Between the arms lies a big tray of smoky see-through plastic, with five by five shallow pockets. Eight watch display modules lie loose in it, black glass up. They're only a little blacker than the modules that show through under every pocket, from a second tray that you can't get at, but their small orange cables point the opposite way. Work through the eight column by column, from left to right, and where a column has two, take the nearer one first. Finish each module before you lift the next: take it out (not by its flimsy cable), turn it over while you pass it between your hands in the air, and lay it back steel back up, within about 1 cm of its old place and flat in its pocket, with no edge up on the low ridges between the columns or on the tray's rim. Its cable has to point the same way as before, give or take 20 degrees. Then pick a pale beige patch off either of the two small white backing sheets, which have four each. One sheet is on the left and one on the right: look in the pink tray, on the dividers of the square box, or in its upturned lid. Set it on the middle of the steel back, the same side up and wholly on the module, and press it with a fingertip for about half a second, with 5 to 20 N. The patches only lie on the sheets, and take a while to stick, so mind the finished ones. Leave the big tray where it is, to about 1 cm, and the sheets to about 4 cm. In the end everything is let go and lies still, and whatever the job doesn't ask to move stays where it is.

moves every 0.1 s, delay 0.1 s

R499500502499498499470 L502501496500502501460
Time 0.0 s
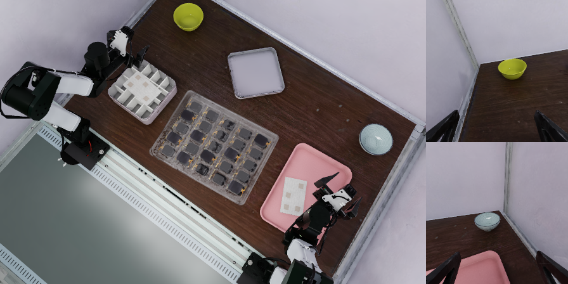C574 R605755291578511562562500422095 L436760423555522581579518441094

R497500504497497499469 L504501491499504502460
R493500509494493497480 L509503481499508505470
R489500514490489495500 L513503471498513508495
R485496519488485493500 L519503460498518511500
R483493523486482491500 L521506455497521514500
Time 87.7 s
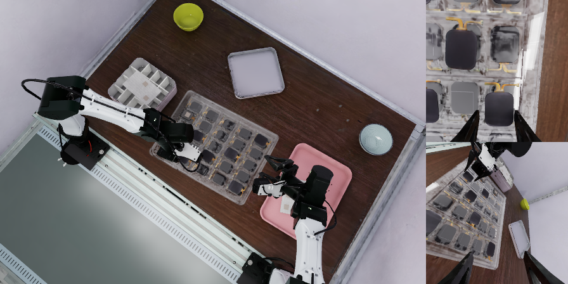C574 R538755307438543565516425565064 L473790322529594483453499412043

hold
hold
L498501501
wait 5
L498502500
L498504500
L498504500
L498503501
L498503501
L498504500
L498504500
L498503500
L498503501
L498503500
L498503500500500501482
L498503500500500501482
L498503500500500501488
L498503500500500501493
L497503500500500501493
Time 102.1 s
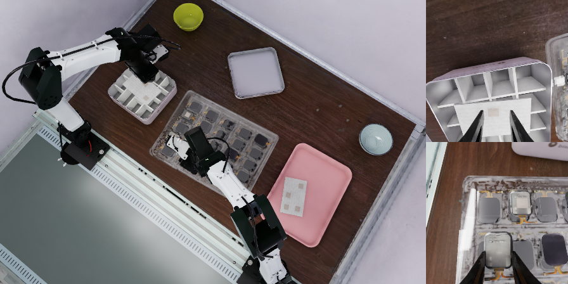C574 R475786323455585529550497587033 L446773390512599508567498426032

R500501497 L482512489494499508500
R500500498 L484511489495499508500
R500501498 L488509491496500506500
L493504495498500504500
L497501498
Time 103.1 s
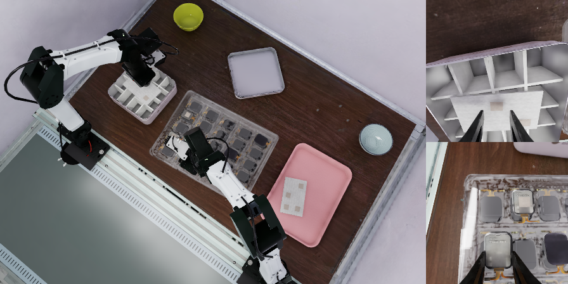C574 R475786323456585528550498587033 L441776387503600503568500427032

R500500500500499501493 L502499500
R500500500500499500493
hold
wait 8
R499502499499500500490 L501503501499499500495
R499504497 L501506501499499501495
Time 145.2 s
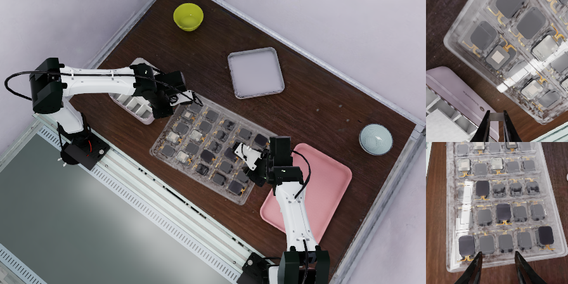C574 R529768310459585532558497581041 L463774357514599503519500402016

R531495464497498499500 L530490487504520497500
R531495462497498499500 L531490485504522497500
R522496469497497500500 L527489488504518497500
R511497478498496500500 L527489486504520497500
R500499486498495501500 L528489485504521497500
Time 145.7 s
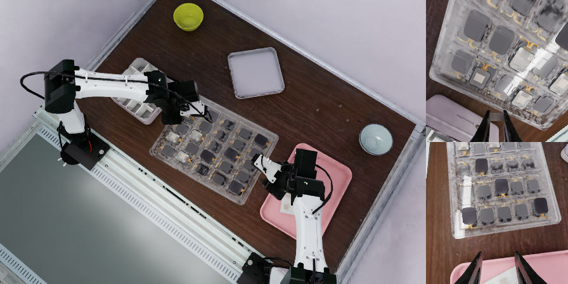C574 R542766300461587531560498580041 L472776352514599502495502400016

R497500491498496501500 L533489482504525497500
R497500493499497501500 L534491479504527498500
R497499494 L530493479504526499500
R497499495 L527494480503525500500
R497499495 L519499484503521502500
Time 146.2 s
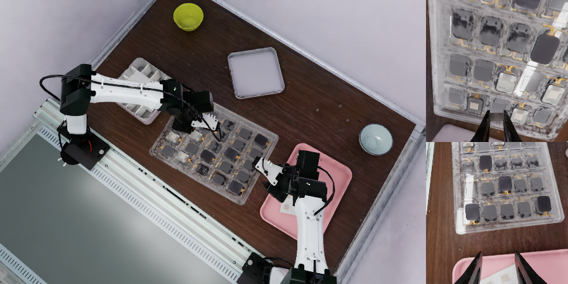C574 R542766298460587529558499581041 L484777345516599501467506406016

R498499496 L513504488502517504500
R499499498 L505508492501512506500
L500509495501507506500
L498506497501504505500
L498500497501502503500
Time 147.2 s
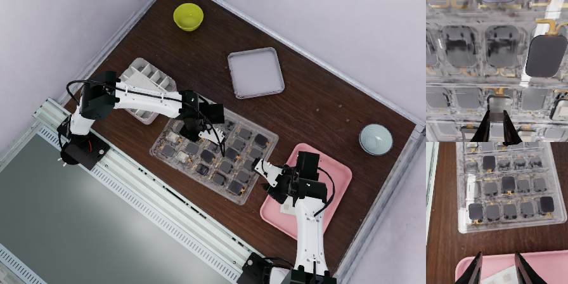C574 R542765297459587529557500582041 L487788341505600500450503414016

L499496498
L500494498
L501490498
L501489498
L501489498
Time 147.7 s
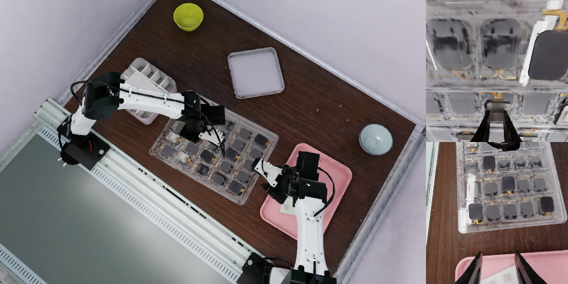C574 R542765297459587529557500582041 L486790341503600500450501414016

L501489498
L501489498
L500492498
L499494499
L499496500
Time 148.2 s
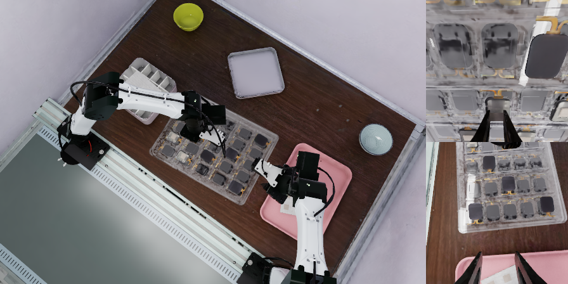C574 R542765297459587529557500582041 L487788341503600500449501414016

L501496500
L502496500
L502496500
L502496500
L502497500
L502497500
L502497500
L502497500
L501497500
L501498500
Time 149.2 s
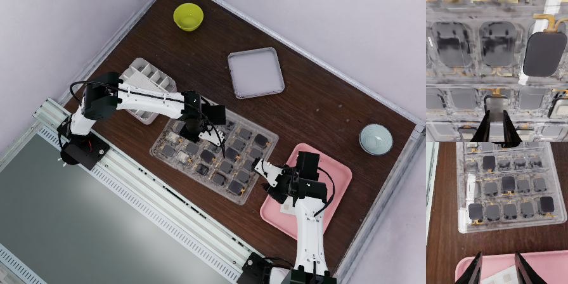C574 R542765297459587529557500582041 L486788341502600500449501414016

hold
hold
L500502500
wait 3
L500504502
L499506504500500501500
L498507503
L497508503500500503500
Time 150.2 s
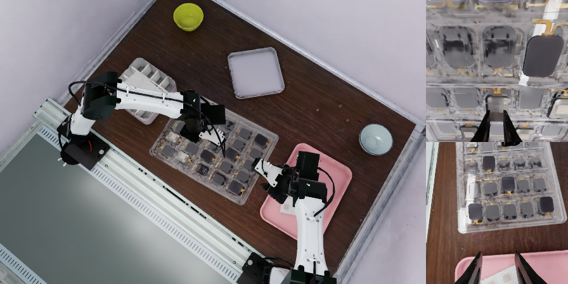C574 R542765297459587529557500582041 L487787341504600500449502414016

L497508503
L496508503
L496508503
L496508503
L496508503
L496508502
L496508501
L497507501
L497506501
L498503501
L498500501
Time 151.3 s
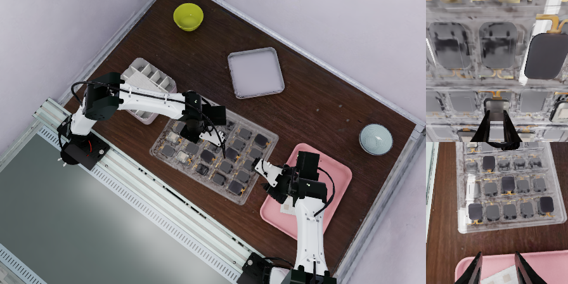C574 R542765297459587529557500582041 L487789341502600500449501414016

L499499501
hold
hold
hold
hold
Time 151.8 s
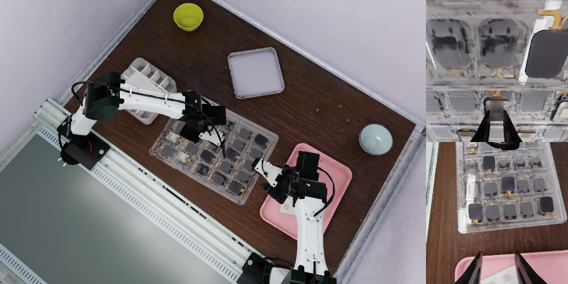C574 R542765297459587529557500582041 L486789341501600500449500414016

hold
L500499500500500499514
L501499500501500499507
hold
hold
hold
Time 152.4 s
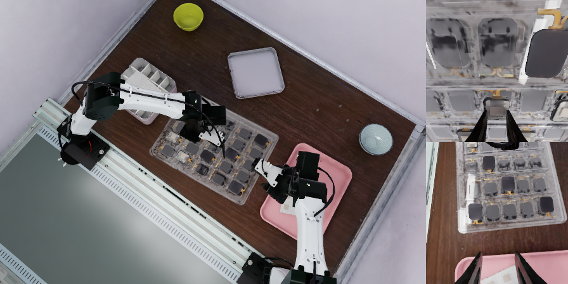C574 R542765297459587529557500582041 L486789341501600500449500414023

hold
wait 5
L500499500499499500482
L500500500499499500482
L499499500500499500490
hold
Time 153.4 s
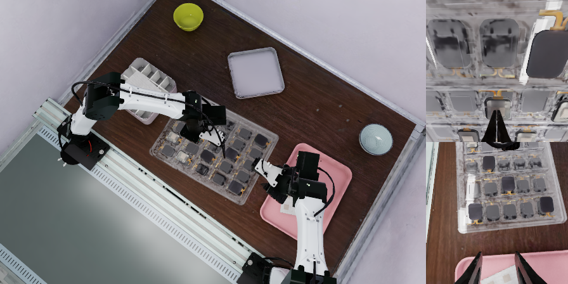C574 R542765297459587529557500582041 L486789341501600500449501414001

L499500500500500500505
L499500500500500500505
hold
hold
L499502500500500501500
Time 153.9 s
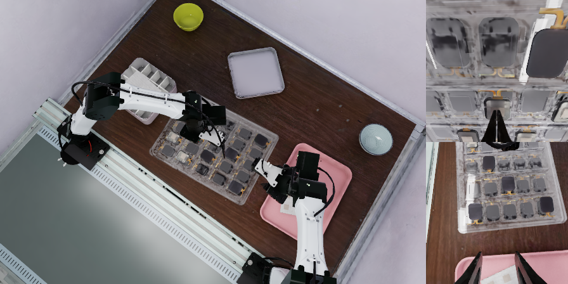C574 R542765297459587529557500582041 L486789341501600500449501414001

L498504500
L496507500500500502500
L495509500500500503500
L495510500500500504500
L496510500500500503500
L495512500499500504500
L493514500499500505500
L492516499499500506500
L491518499500500506500
L489520499500500507500
L488521499500500508500
L486524500500500509500
L485526500500500510500
L484527500499500510500
L482530499499500511500
L480532499499500512500
L480533499500500512500
L478535499500500513500
L476538499499500514500
L475539500499500515500
L473541499499500516500
L500500500500500500500
hold
L499500500
hold
L502487500500500497500
L506473500500500493500
L507462500500500489500
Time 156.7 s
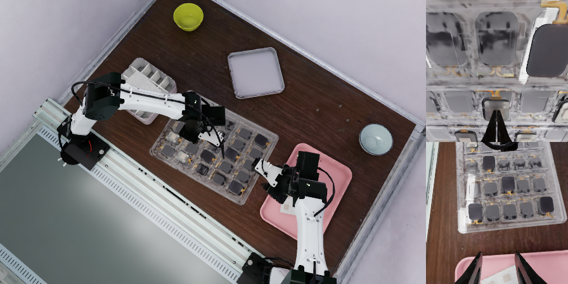C574 R542765297459587529557500582041 L485789341501600500449501414001

L508455500500500487500
L505467500500500491500
L503483500500500496500
hold
L500503500
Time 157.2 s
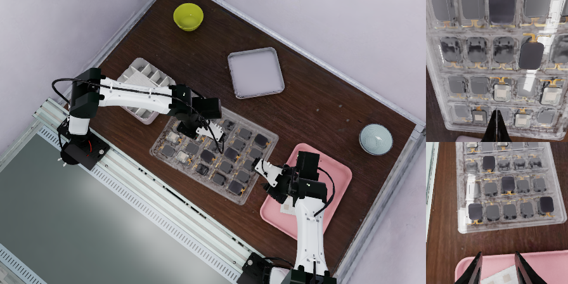C574 R542765297459587529557500582041 L488777341514599500450508414001

L500503500
L500503500
L500503500
L500503500
L501503500
L501502500
hold
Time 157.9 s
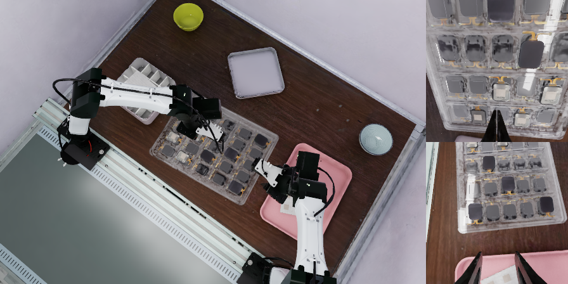C574 R542765297459587529557500582041 L487777341513599500449507414001

hold
hold
hold
hold
hold
R495502502500500500509 L499499501500501498540
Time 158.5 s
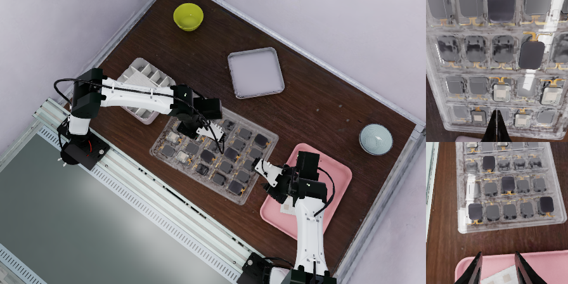C574 R542765297459587529557500582041 L488777341513599500449507414001

R489503505500500500509 L498498502500503496540
R478507513500500499507 L495495505501506492540
R468510518499500498500 L492492507501509488523
R475509516 L495488506501508487518
R476508519500503497500 L500481506500509483506
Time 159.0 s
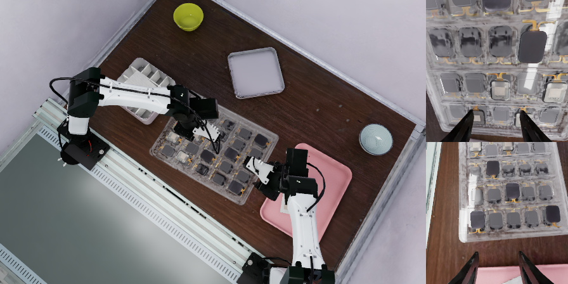C574 R534768299459587526554501584049 L484779343514599501447508416060

R475506524502504497500 L503481505500511481500
R471506527503503497500 L498486505500512482500
R464505530503502497500 L498485506500513482500
R466504532504503497500 L500483505500514480500
R467503533504504497500 L501483504500514480500
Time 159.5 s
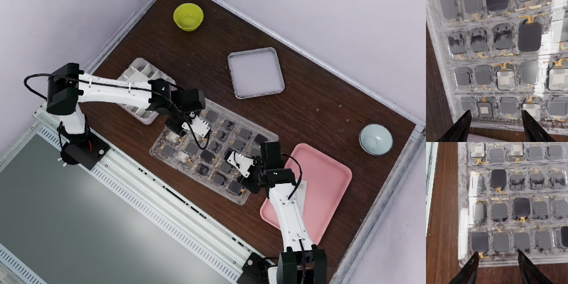C574 R522773305461589523553501585049 L482775346529596500441517421063

R466504533504504497500 L499483503500515480500
R466504532504504497500 L500482503500515479500
R466503531504503497500 L500483502500515479500
R465504531504503497500 L499483503500516479500
R465506531503503497500 L499482502501517478500
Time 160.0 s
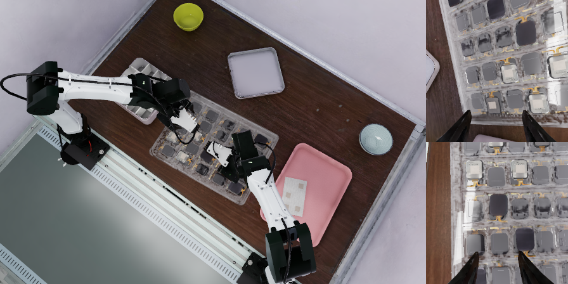C574 R508777314464591523553499585049 L478771349545589495436528428063

R470505527503503498500 L500483501501515479500
R475509523502503497500 L498481501501517478500
R479511519501503497500 L498479502501519476500
R485514515500503497500 L495478503501520474500
R490517510498502497500 L494477503502521472500
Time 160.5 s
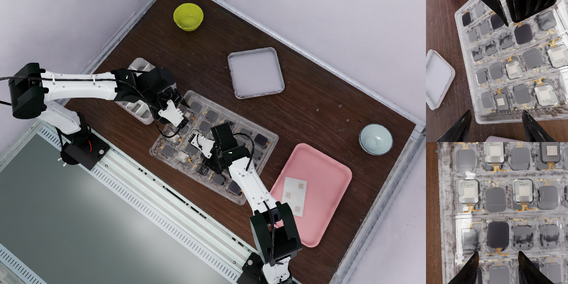C574 R497783321468592522553498585049 L475767353560580489434541437063

R496510506499502498500 L493476500502523471500
R498502507 L494476499502523471500
R498495506503502500500 L497480495502520477500
R498493506503501500500 L498481493502519478500
R498493506503501500500 L497482492502518480500
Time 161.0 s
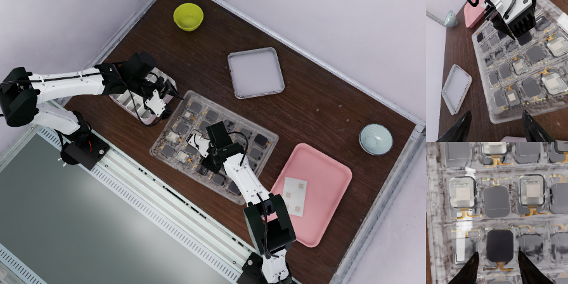C574 R496788322470593519554500584049 L471763358574564478436557448063

R498493506503501500500 L495484493502516481500
R498494506503501500500 L494485495502513484500
R497494505 L495486492502513484500
R498495503 L494486492502513485500
R498496502 L492488494501513485500
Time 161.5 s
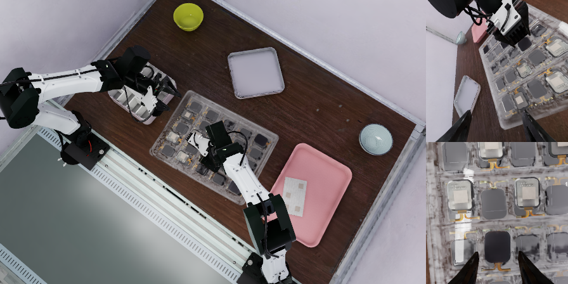C574 R496787323470593521555499584049 L470759359579553470439566456063

R500497501 L493488494501512486500
R500497501 L494491492501510488500
R500498501 L496495489500508491500
R500498501 L497498489500507493500
R500498501 L497498490500506494500
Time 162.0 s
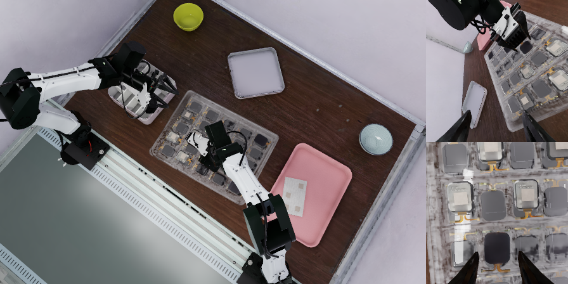C574 R496787323470593521555498584049 L469757360582546465443572460063

R500498500 L497497492500505495500
R500498500 L497498493500504496500
R500498500 L499497496500502497500
R500498500 L499497498
R500498500 L500498500
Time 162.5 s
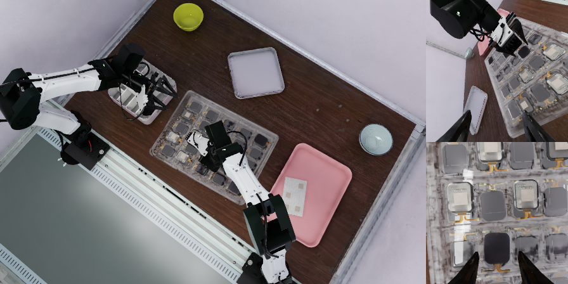C574 R496787323470593521555498584049 L468756358582542461444574463063

hold
hold
hold
hold
hold
hold
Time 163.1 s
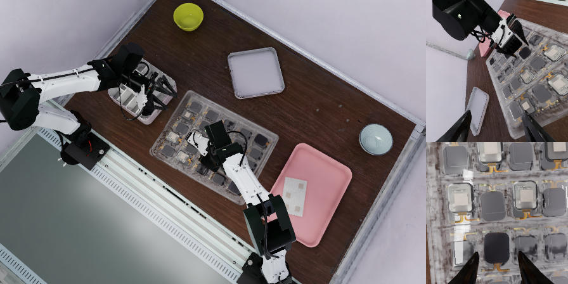C574 R496786323470593522555498584049 L468756358582541461445575463063

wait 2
R502504499
R503506498498500499500
R505509497
R505510496497501499500
R505513495496501499500
R504516494496500498500
R504517494496500498500
R503517494496500498500
R504517494496500498500
R504517494496500498500
R505517494495500498500
R504517494495500498500
R504516494495500498500
R503515494496500499500
R503510495497500499500
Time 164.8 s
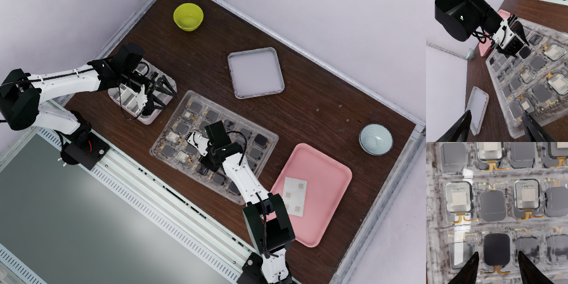C574 R496788323471593521555499584050 L468756358582542462445575463063

R502505496
R501502498
R501502498
R501502498499500500476
R501502498499500500476
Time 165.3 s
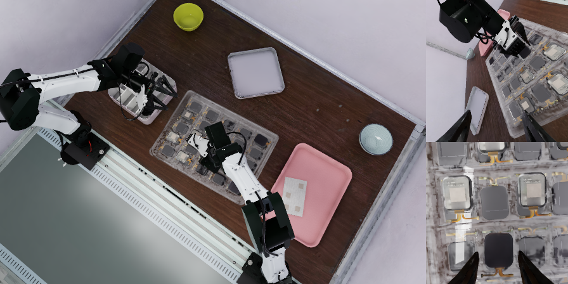C574 R496790322471594519555500584046 L468756358582542462445575463063

R502502499499500500484
R502502499499500500493
R502502499499500500493
R501502499499500500493
R501502499
R501502499
R501497500501500500490
R501491500502500500490
R500479503505500502490
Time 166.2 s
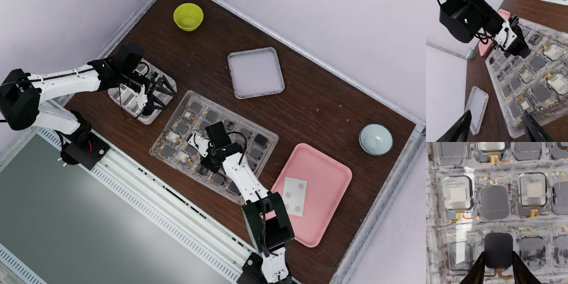C574 R496790322470594519555500584033 L468756358582542462445574463063

R499467505508501503490
R499456507508503507504
R497445510509504511500
R497445511506507517490
R496450509501509522490
